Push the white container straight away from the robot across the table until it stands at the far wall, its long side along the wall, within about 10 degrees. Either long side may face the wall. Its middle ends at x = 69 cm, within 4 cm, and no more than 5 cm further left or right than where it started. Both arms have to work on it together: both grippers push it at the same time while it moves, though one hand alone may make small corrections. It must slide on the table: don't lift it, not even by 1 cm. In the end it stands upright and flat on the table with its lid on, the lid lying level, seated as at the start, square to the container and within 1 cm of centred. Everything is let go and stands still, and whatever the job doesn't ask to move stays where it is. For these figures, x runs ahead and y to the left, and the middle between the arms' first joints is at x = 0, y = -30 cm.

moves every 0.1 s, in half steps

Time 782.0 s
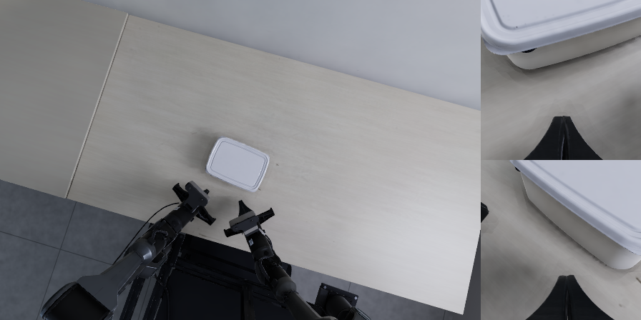C585 R505714232468562572591500541000 L478714242541580544573501432000

R493500498 L504498505
R496502499 L503500501
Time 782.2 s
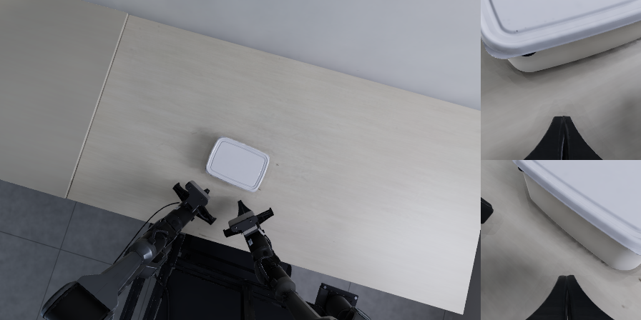C585 R505714232468562571591500541000 L478714242541580545573500432000

hold
hold
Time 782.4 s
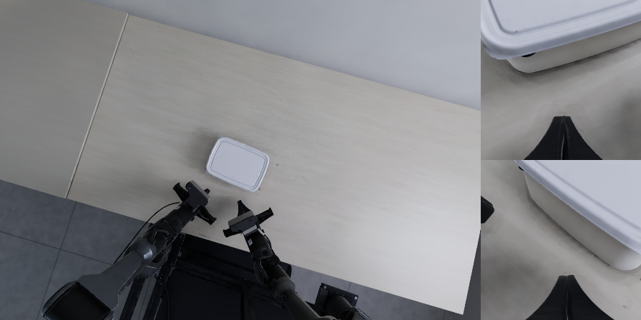C585 R505714232468562571591500541000 L479714242541580544573500432000

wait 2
R506502511500504500500 L507504513502500495500
R513508523502506499500 L511508524506500492500
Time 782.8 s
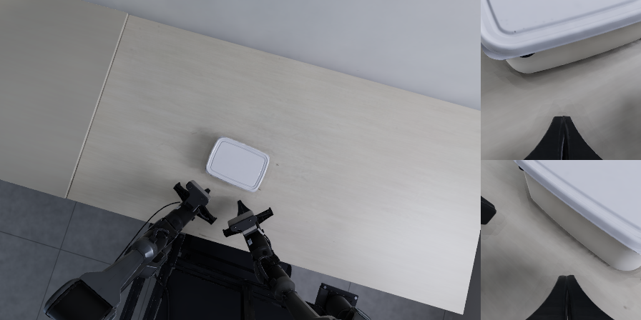C585 R504714232468562571591500541000 L479715243542579545573500432000

R520510538502510499500 L519510540512502485500
R526510550503512501500 L524510549517502483500
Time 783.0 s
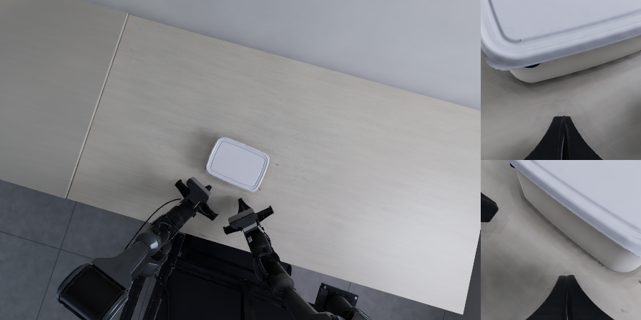C585 R506716235470563572592499539000 L480717246544576547574499432000

R527506558504512501500 L527506552519504482500
R527502556504512501500 L528500554519504482500
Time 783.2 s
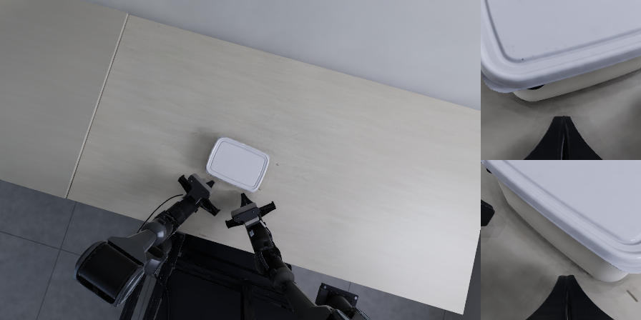C585 R508717239473563573593499536000 L483718250548572550573498432000

R525498557505510502500 L526496554516502486500
R523496560505508502500 L524494555511500490500
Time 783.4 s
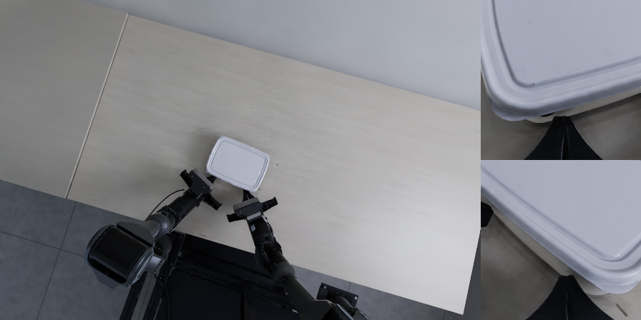C585 R509717243474562574594499533000 L485718255551568553573498432000

R526494565505508502500 L523494560508498493500
R529494568505508502500 L527496565507498495500
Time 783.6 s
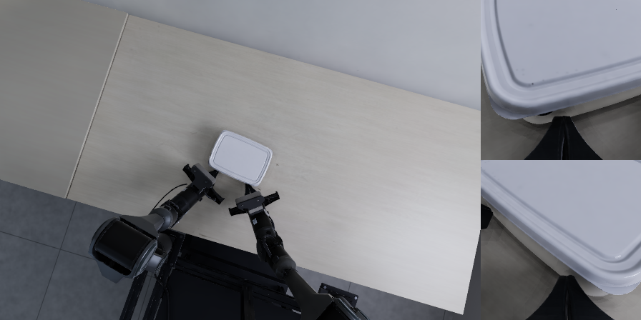C585 R511717249476561576595499531000 L487717260552565555573499432000

R533496575505508502500 L529496570505500496500
R535496581504506501500 L529498575505500496500
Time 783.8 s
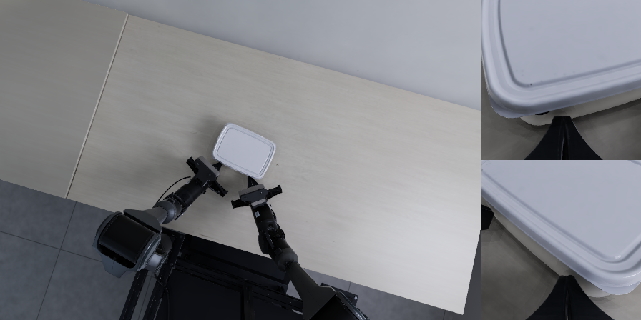C585 R514717255477560577596499529000 L490717267553563557573500432000

R540496588504506501500 L532500582502500495500
R542496593507506502500 L535502585502500495500
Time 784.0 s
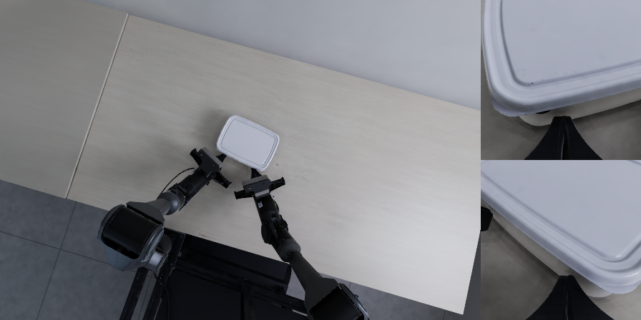C585 R517717262479559578596500527000 L493717274554561558573499432000

R547496600507504502500 L537502591502500495500
R550496605507504502500 L538502595503500497500
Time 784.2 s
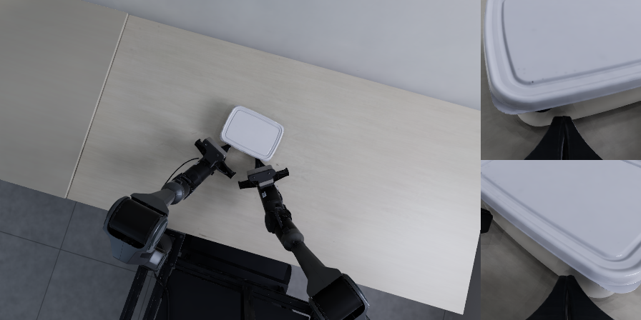C585 R520717270479557579597499526000 L497717282555559559573499432000

R553496606507502502500 L539500597503498497500
R554494608507502502500 L539500597503498497500
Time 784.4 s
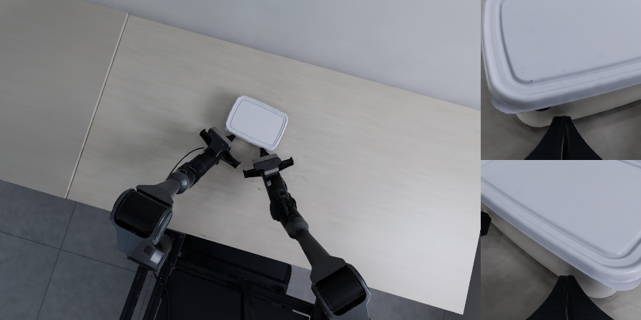C585 R524717279480556580597500525000 L501717290556557560573500432000

R554494608505502502500 L539500597502496495500
R554494608504500501500 L539500597502496495500
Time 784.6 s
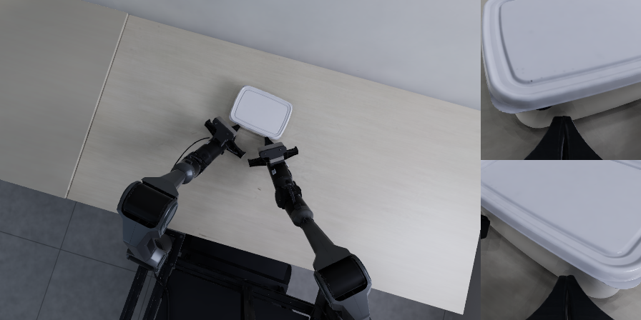C585 R528717288480555581597500524000 L505717299557555561574499432000

R553494606504500501500 L536500595504496494500
R553494606506500500500 L534500596505494496500
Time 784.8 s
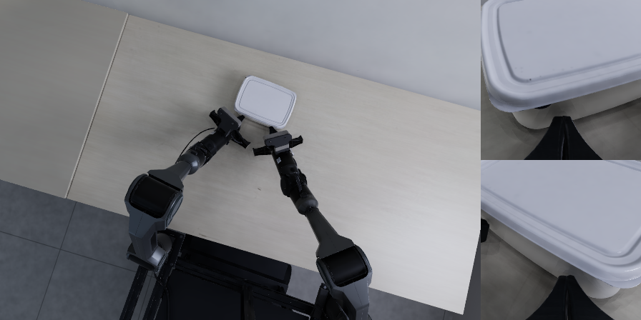C585 R532717297479553582597500525000 L509717307557553563574499433000

R550494603506502500500 L531500593505496496500
R548494599 L530500589505496496500
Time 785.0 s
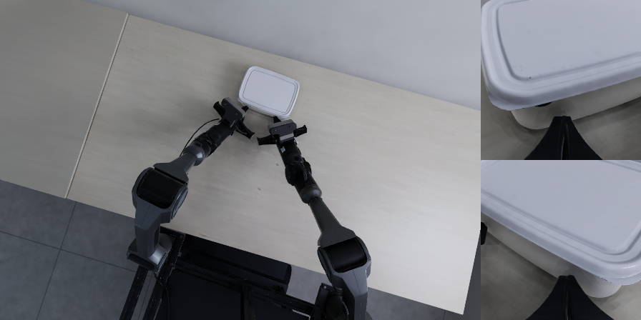C585 R535717306479552583597500524000 L512717315557551564575499434000

R543494591504502501500 L524498579505496496500
R540494581 L519498572503498497500
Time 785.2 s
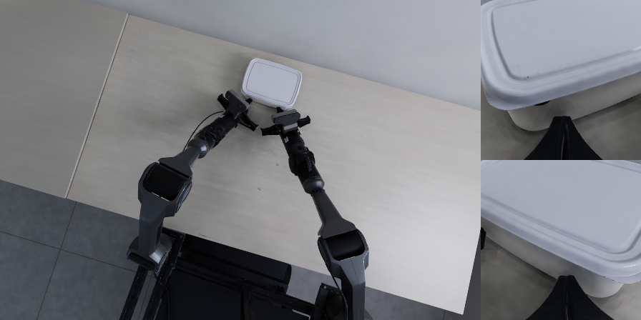C585 R538718314479551583597500524000 L515718322558549566575499434000

R534496566504504501500 L513498561503498497500
R529496558 L509498554
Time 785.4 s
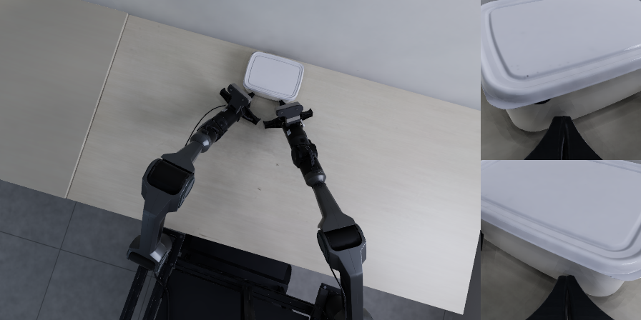C585 R540718319480550584597500524000 L517718327558547566575499434000

R523496545 L505498543502498499500
R521494535 L500498536
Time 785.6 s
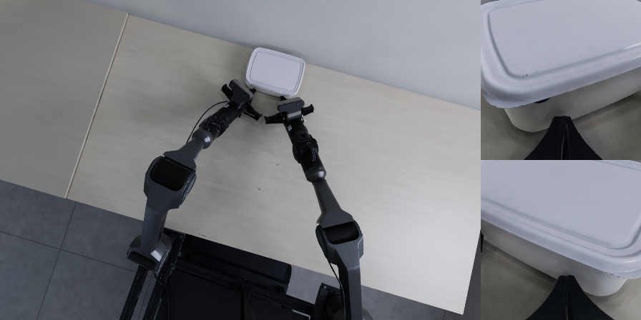C585 R541718323480550584597500524000 L518718330559546567575499434000

R516492522 L495498521
R515492512 L491498512
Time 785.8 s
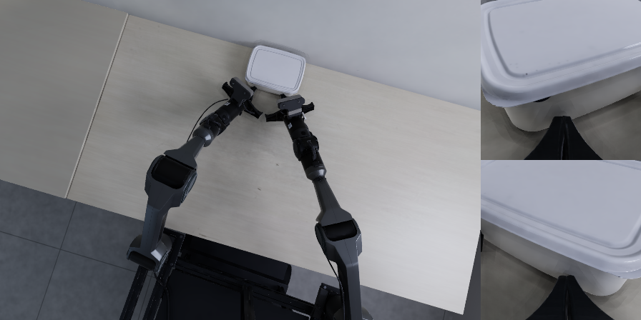C585 R541718324480551584597500524000 L519718331559546567575499434000

R513492506 L491498505
R513492506 L491498505
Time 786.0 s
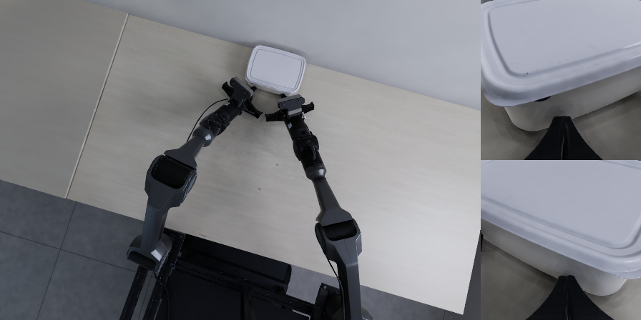C585 R541719324480551584597500524000 L519718331559546567575499434000

R513492506 L491496505
R512492504 L493496505
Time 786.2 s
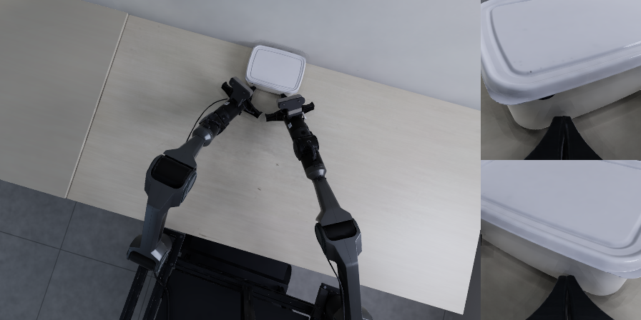C585 R541719324480551584597500523000 L518719332558547567576499435000

R512492504 L495496504
R510492503 L499494503
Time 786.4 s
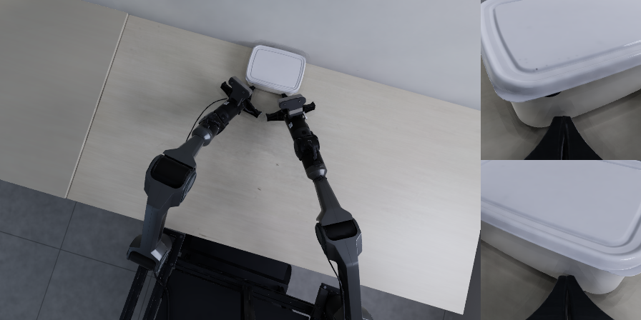C585 R542719324481551584597500523000 L517719332558547567576499435000

R505494502 L501494502
R503494501 L500496500
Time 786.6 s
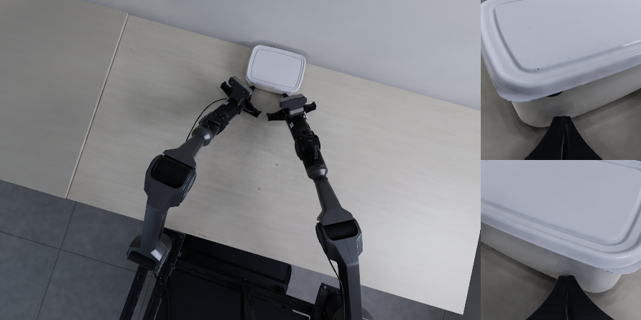C585 R543718325481551584597500523000 L517719332558547567576499435000

R498494501 L500496500
R498494501 L500496500
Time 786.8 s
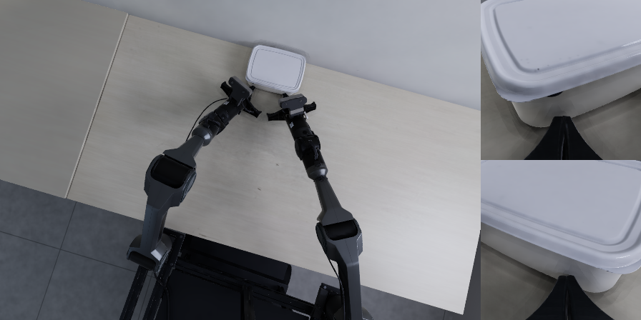C585 R543719325481551584597500523000 L517719332558547567576499435000

R498494501 L500496500
R498494501
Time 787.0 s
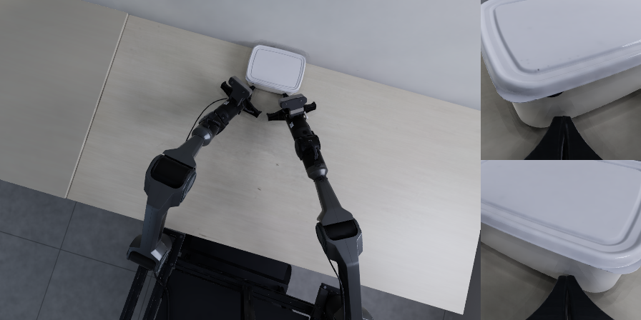C585 R543718325481551584597500522000 L517719332558547567576499435000

R498496501
hold
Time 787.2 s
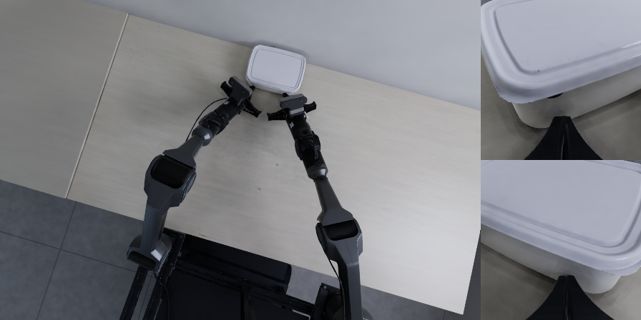C585 R543718325481550584597500522000 L518718332558547567576500435000

hold
hold
R505498483 L493498486499502496500
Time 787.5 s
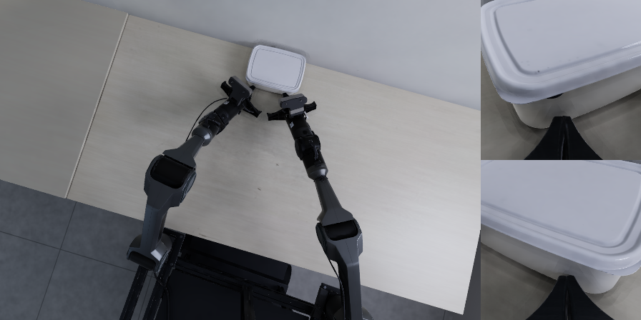C585 R543718324481550584597499522000 L517718332558547567576499435000

R507498468502502499500 L484498472498502494500
R520488442 L465492449495500491500
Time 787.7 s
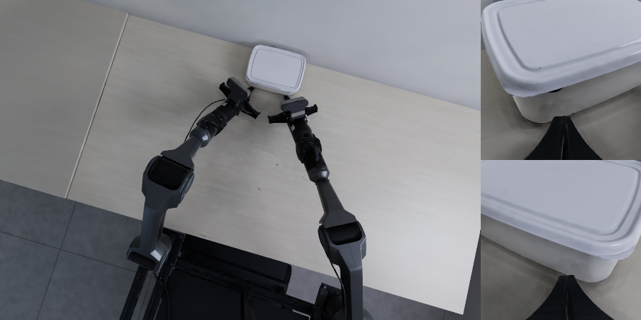C585 R544718321482551584598499522000 L516717330559546566576498435000

R525480423504504499500 L452486432492500490500
R530456411503504501540 L441462424493498492540
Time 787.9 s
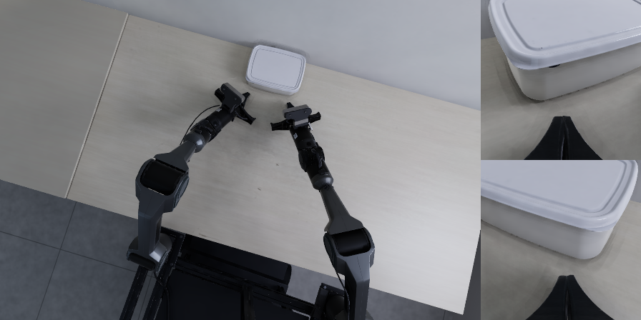C585 R547716314483551584598498521006 L511715324560547565576494435006

R533434408504504499540 L439440424495496493540
R529416422503504501540 L447424436501494497540
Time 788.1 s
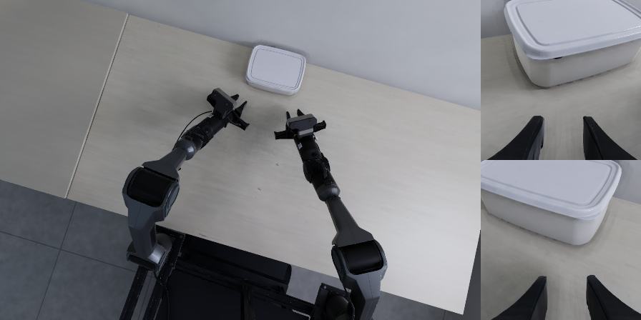C585 R549710306484550585598498520039 L506709318559546566577493437039

R526410437503504501540 L458418447504494501540
R520428461503502501540 L470434464504496505540
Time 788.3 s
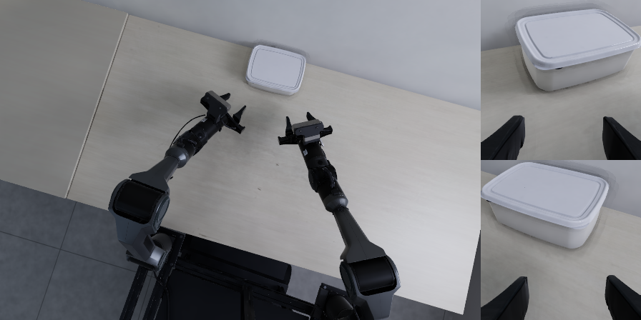C585 R551701301484548586598498520070 L503701314558544568578494437070

R516448473500502500538 L479454476502496506538
R512480485496502501522 L485484486498496505521
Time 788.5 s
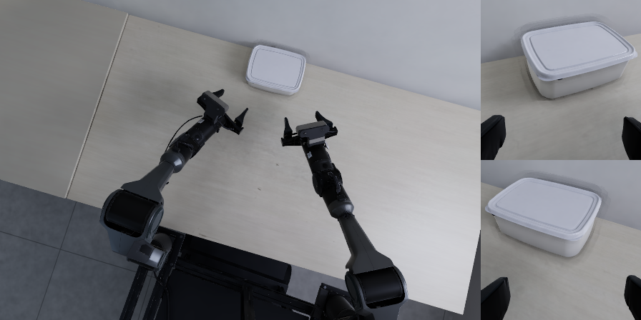C585 R552695300484546587598498519096 L501696313557543570578496438096

R507502489494502500508 L492504490497498503507
R504514492494502500500 L495514493
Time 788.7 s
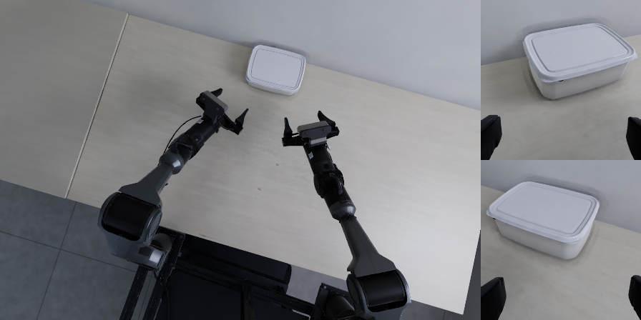C585 R552694300484546587598498519099 L501695313557544570579496438099

R502518493493500498500 L495516493
R502516495493500498500 L496514495
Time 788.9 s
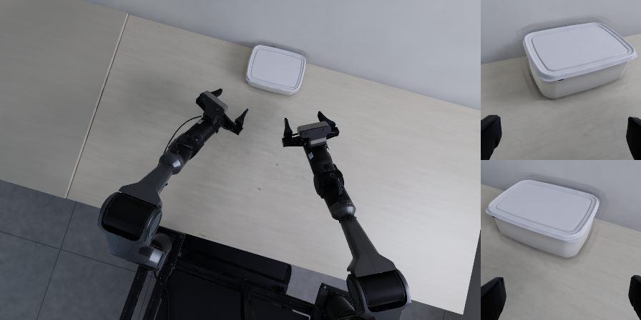C585 R552695300484547587598498519099 L501695313557544570579496438099

R502514495 L496514495
R501512497 L499512496
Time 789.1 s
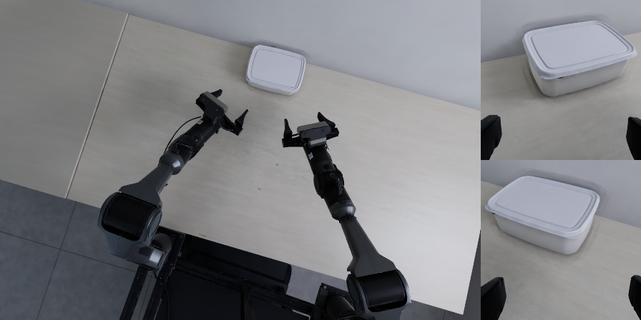C585 R552695299484548586598498519099 L501696312557544570579496438099

R502508499 L499510496
R500504500 L497506499
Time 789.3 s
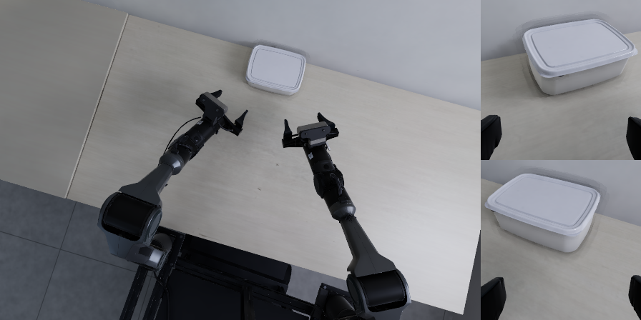C585 R552696299484549586598498519099 L501696312556545569579496439099

L500506500
L500504500
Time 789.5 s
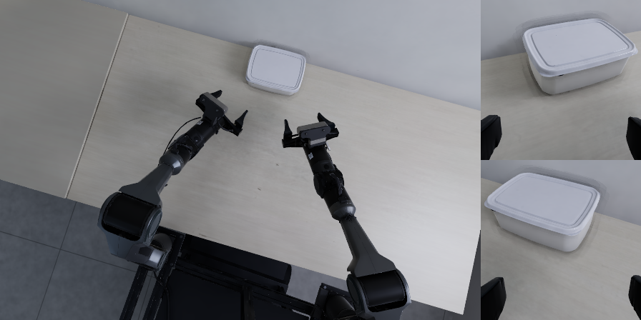C585 R553696299485549586598498519099 L501696312556545569579496439099

hold
hold
hold
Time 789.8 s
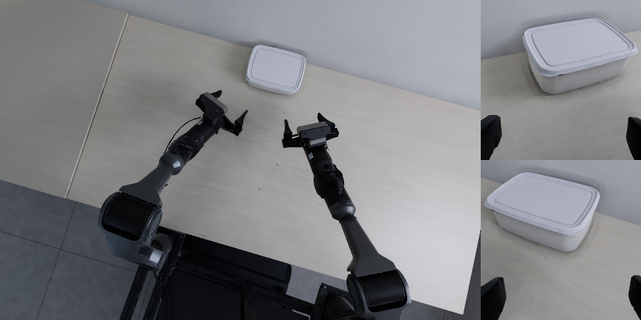C585 R553696299485549586598498519099 L501696312556545569579496439099

hold
hold
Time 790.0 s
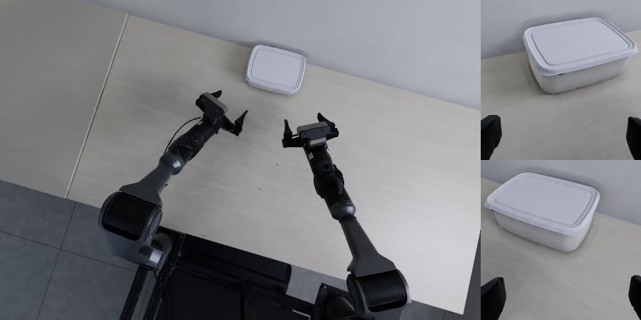C585 R553696299485549586598498519099 L501697312556545569579496439099

hold
hold
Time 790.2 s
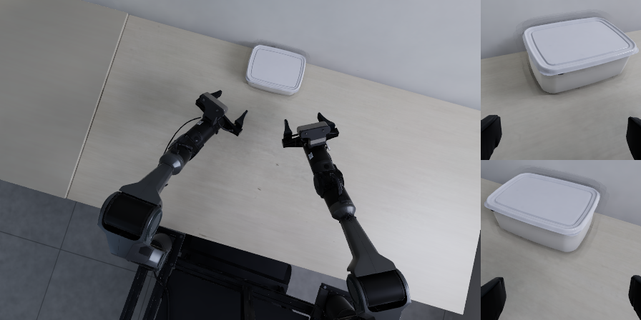C585 R553696299485549586598498519099 L501697312556545569579496439099

hold
hold
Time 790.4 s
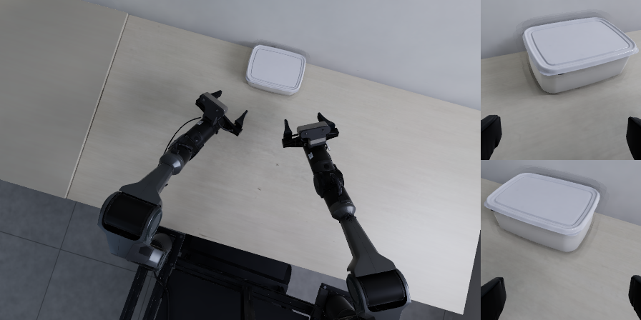C585 R553696299485549586598498519099 L501697312556545569579496439099

hold
hold
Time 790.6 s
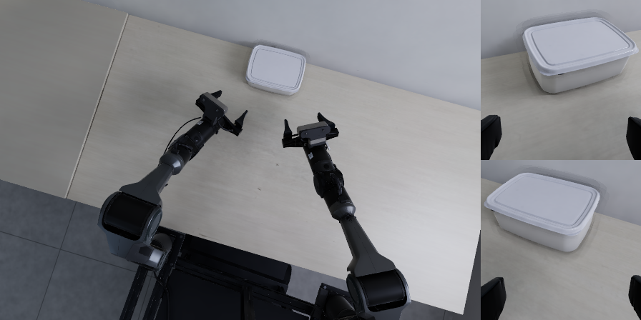C585 R553696299485549586598498519099 L501697312556545569579496439099

hold
hold
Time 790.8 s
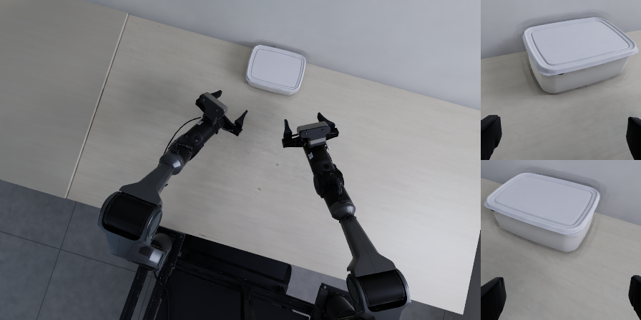C585 R553696299485549586598498519099 L501697312556545569579496439099

done
